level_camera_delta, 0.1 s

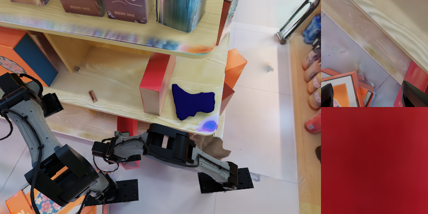R -180 928 238, -2 97 22, 99 -1 13, 97. L -434 651 339, -23 89 39, 86 0 51, 70. Camera 1103, -2 88 47, 100 2 0

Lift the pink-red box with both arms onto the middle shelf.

R501502499500500499501 L500500500500500500499
